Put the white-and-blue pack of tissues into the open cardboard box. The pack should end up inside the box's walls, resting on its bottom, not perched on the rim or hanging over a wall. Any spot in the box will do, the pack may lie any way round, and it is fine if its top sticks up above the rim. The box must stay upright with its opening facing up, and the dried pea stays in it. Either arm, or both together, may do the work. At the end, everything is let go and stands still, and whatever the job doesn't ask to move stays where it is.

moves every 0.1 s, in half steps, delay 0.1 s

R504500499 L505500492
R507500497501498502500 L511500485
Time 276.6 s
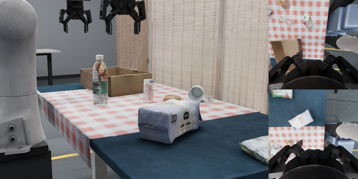C510 R491502495500600502411501455085e385419439 L433501609502600499414501450085e329418551

R520502490500496504492 L528502461497498499500
R531504486500494506492 L543504438497496497500
R548510479498490511484 L567508407493492494500
R562514472497488514490 L583514388493490492500
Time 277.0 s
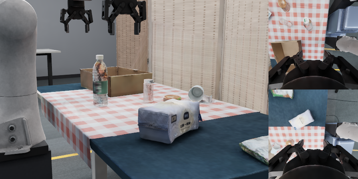C510 R493502494499600503411501454076e387418440 L436501604502600498414501450085e329418551

R573520467496486517481 L596520372493488492494
R579524465495484519489 L600526366493488492494
R581528464495484519479 L602530366491488493494
R581530464493482522488 L605534367490486491500
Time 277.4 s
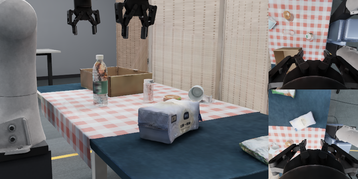C510 R501504490493600504414496449055e397414443 L448503585507600496416504446079e331416552

R578532463493482522477 L605536367488486492500
R577534461492482523486 L605538367488486492500
R577536461492482523475 L607542366488486492495
R575538462494480524483 L607546366488486492495
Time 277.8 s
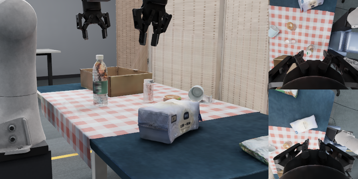C510 R511508486485599503419489442034e411410449 L462507565512599493419506442076e340413555

R576542464494480524474 L606550364486486492494
R576544464495480526480 L606554364486484492500
R575548466495480526484 L606558364484484493500
R574552469498480527493 L607560362484484491500
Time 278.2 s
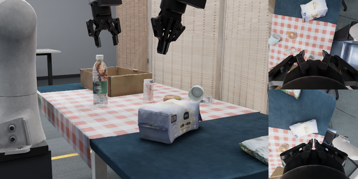C510 R521514480476597499426481435006e426410455 L476513546518598490423508437069e353411557

R573556474498480527495 L605566362484484491500
R572558474498480529500 L606570364486484491500
R572564476499480530500 L604578369486484491500
R572568476501478530500 L604584369484484491500
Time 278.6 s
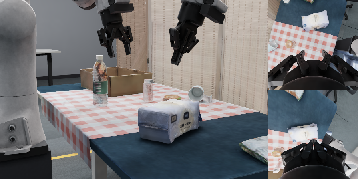C510 R531521475467594494436472428001e443414462 L489521527525596486428509431069e371411559

R569572479501478530499 L598588376481484490500
R566574481501478530499 L594592384481484490500
R556572485501480530499 L581590400484484491500
R549570489502482527499 L572588416486484491500
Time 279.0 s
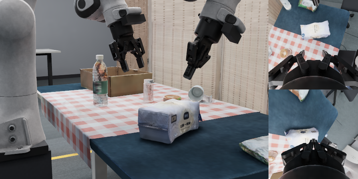C510 R539531471457589488448464422001e459421469 L501531510532593482433508426069e391416562

R539562496503484525499 L559578436486486492500
R532554498502486523499 L548568451488488492500
R522540502503490518499 L535552469491492493500
R516528502503492514499 L525538482493492494500
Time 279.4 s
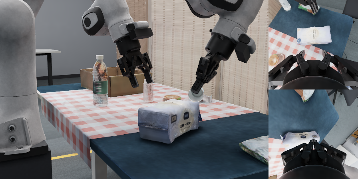C510 R544541469449584483459459419001e470430472 L508542501536591479438506422069e404423560

R510514505504496509499 L517522489496494495500
R506504504503498507499 L514512492
R503498503502500506499 L510506492
R503496503502500506499 L509504495
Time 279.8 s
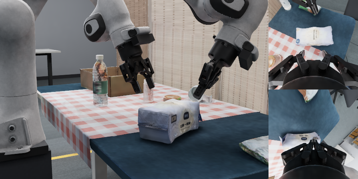C510 R545544469447583482462458418001e474434473 L509545500537590478440506420069e407425558

R501496504502500506499 L509504495
R501498502502500506499 L507506495
L507506495
L505506496
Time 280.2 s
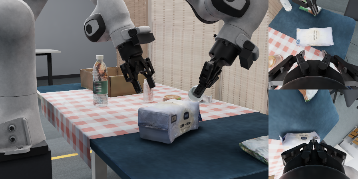C510 R545543469446582482463458417001e475434473 L510545499538590478441506420069e408426558

R501504502 L503504497
hold
hold
hold
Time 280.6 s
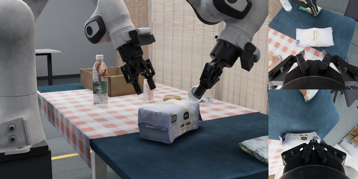C510 R545544469445582483463458417001e476435473 L510546499539590478441506420069e408426558

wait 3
R498504501 L498506501
R496512501 L500514500
R494532502 L503532497
R493550503 L507550495
R493574505 L512572491
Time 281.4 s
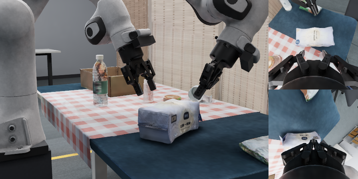C510 R545545470444581483464458417001e476436474 L511548499539590478441506420069e410427557

R493594505 L515586488
R491594505 L518584486
R489586504 L520576486
R488564507 L522556485
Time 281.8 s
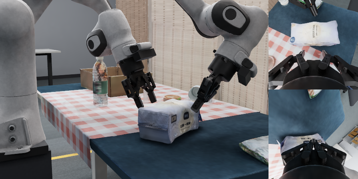C510 R544556471443580483465457417001e479440475 L511559498538590478441506420069e415433553

R486546508500502494499 L525540486
R484528513500502494499 L528522483
R478516515500502494499 L531510481
R475510518500504494499 L533502481
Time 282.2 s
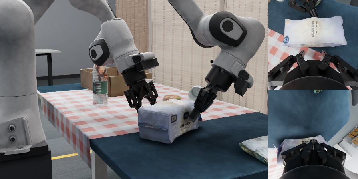C510 R542562472442580483466457416001e481442476 L514566496538590478440506420069e419438550

R471506518499504492499 L531502481
R471502518499504492499 L528502483
R468500517497504493499 L526504484
R463498521497504493499 L527502481
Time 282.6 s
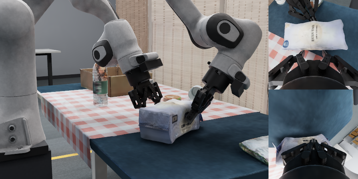C510 R541563474443580484465458416001e480441476 L517565494539589478440506420069e421440550

R458498525498502494499 L531502479
R454494526 L532498477
R451492528 L533496474
R450486526 L531488475
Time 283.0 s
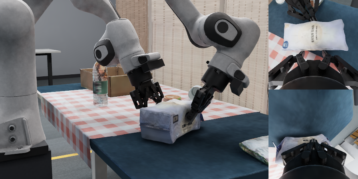C510 R541563474445582484464459416001e479440476 L518566494538590479440507420069e421440549

R448480527 L530482473
R447468525 L530470473
R447458523 L530458471
R447450523 L528446472
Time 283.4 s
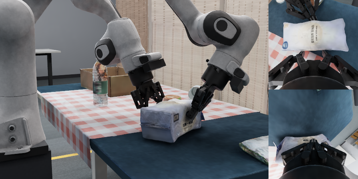C510 R542562475446583484463460416001e478439476 L518565494538591480441507420069e421440549

R444444522496502506499 L525436471495500498500
R442446523496502506499 L520434473493502498500
R442452521497502508499 L516434475493502498500
R446462517497502508499 L509444479493502498500
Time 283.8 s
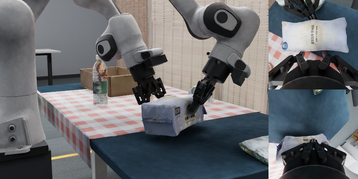C510 R542557474448584484462461416001e476436475 L520562494538591481441508420069e420439550

R450470515497502508499 L504452483495502498500
R453478512495502508499 L498460488495502498500
R458484508495502508499 L493464492495502498500
R460488507495502508499 L493466492495502498500
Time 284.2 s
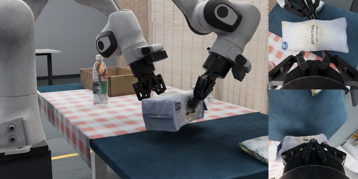C510 R542554474448584485462461416001e475435474 L520559494538591481441507420069e419437551

R462488508497500508499 L496468491495502498500
R465490509496500506499 L499468492495502498500
R467490509496500506499 L501470491495502498500
R467490509496500506499 L501470491495502498500
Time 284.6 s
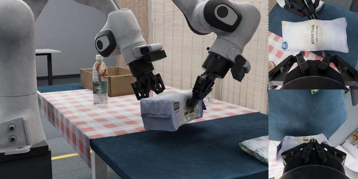C510 R542553474447583485462460416001e475435474 L519559494537591481441507420069e418437551

R467490509496500506499 L501470491495502498500
R469490510 L503470492495502498500
R471492509 L506472493494502496500
R471494509 L506474493494502496500
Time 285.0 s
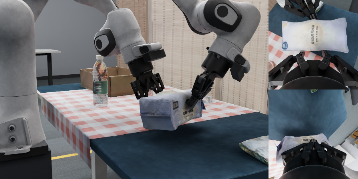C510 R541553474446583485463460416001e475435474 L518558494537591480441507420069e418436551

R473494508 L508474493494502496500
R473494508 L508476493494502496500
R473494508 L508476493496502495500
R473494508 L508476493496502495500
R473494508 L508476493496502495500
R473494508 L508476493496502495500
R473494508 L508476493496502495500
R473494508 L508476493496502495500
R473496508 L508476493496502495500
R468490512 L513470489496502495500
R465484516 L516464485496502495500
R459470522 L521452488496504495500
R455458528 L525440486497504497500
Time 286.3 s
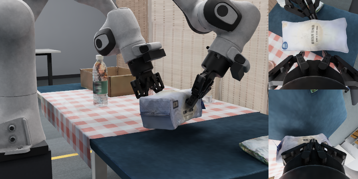C510 R541552474446583484463460416001e475434474 L518557494537591480441507419069e417435552

R450444543497504503499 L528424495497506497500
R443434557498506505499 L531414503497506497500
R441426575498508505499 L530404523497510497500
R438422589497510508499 L527398537494512496500
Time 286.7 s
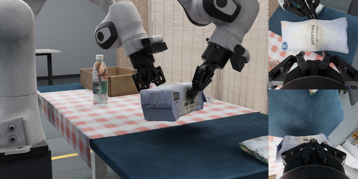C510 R542545476448584484461460417001e472432474 L519551496536591480440507420069e415433555

R436420611498514511499 L526394561494516496500
R434422627501518513499 L523394577493518494500
R430428645502522512499 L523396596495522493500
R428434657502524512499 L522400605495524493500
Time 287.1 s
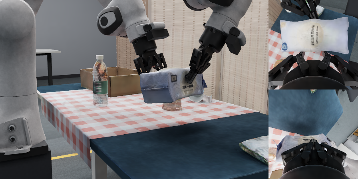C510 R541534487449585486455460420001e468429475 L520540508533592478435506424069e410427564

R427444664503528514499 L518410613495528493500
R424452667501530514499 L516418614495530493500
R424466667501534514499 L516434612493532494500
R424478667501534513499 L515446606493534494500
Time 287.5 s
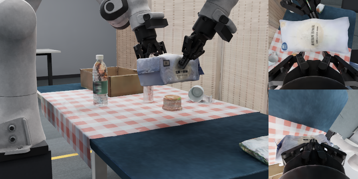C510 R538525507448585494445461426001e466428478 L520532531529593475426505434069e403422575

R425488665501536513499 L514458602493536494500
R427496664500536511499 L514464596493536494500
R429500665502538510499 L512468592492538495500
R436504667501538508499 L513470589492538497500
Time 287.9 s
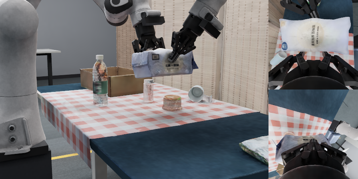C510 R532523527445584503434459436001e464428481 L519529554524593473415506447069e399421582

R438506666502540506499 L514472585490540497500
R442508666501542504499 L514474580489542498500
R444510664501544502499 L513478577489544498500
R444512666500544500499 L511482573489544498500
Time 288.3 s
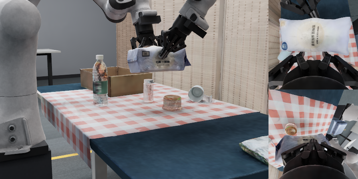C510 R525522548444582512425457449001e462428485 L517528577518594471407507463069e397422589

R444516664501546497499 L508486570489546500500
R444516664501548497499 L505486569489548500500
R444516664500548496499 L500486566490548502500
R444514664502550495499 L498486561490550502500
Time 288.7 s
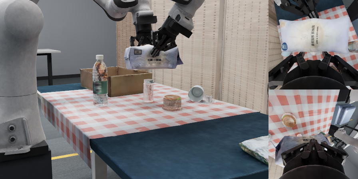C510 R518522568446582521418455465001e460428489 L515527597512594469402507482069e397425597

R443510662502550495499 L493486559490550502500
R445508661502550495499 L489486556490550502500
R447506660503552492499 L485488551489550504500
R447506660503552492499 L481488550489550504500
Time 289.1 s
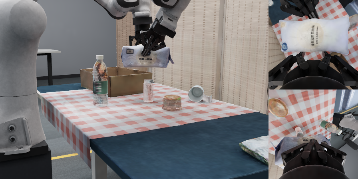C510 R509523587451582530413454482001e456428493 L512527617506595470400507503069e398429604

R448504660503552492499 L476488548489550504500
R450504659505550492499 L471490546487548505500
R452502658505550492499 L466490545488548507500
R455502659506550493499 L462492545488546507500
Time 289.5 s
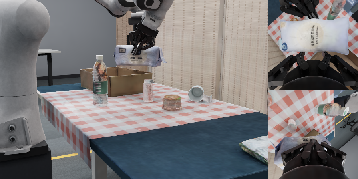C510 R498523606459583537411455501001e451428498 L508527635500596472403507523069e399434610

R457504660506550493499 L458492546488546507500
R460504662508548493499 L454494548488544507500
R463502665508546493499 L451494549488542507500
R466502666508544493499 L446492553488540507500
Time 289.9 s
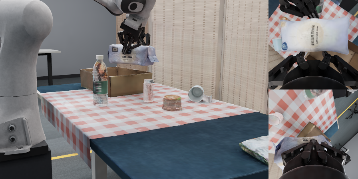C510 R487523624467584543413455519001e446430503 L502527650494596474410506542069e400438615

R468500665508542493499 L441492553488538507500
R471500662507542491499 L439492552488536507500
R476500653506538489499 L439494547488534507500
R482498647508536486499 L438494546488532507500
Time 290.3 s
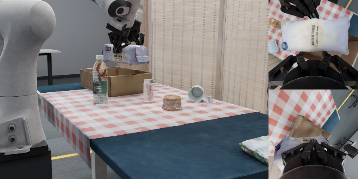C510 R475524642473584548418454534001e442435511 L494526665490597477418505557069e399442619

R488504635508532486499 L440500538488528507500
R494508629508530486499 L440504532488526509500
R502520615509526486499 L443518524488522509500
R509530606509524486499 L445530517488518509500
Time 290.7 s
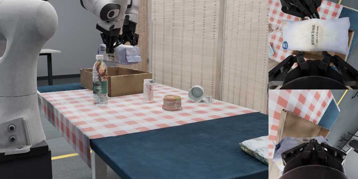C510 R465525656479585549423455544001e437442519 L488527676488597479426505567069e398444622

R517544592511520485499 L450546509488516509500
R524554583511518485499 L456556502488514509500
R535562572511516485499 L463568493488510509500
R540568564511514485499 L467574487488508509500
